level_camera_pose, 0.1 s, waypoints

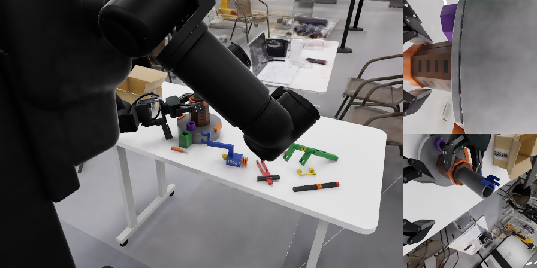R 71 416 965, 10 56 82, 79 -55 28, 68. L -12 488 1042, 95 -13 28, -28 0 96, 79. Camera 631, 0 52 85, 100 1 0
R518604491510556582579445528068 L497622510595487528472500596079

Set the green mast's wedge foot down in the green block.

R519604491511555583580446525030 L496621510595487528472500596079
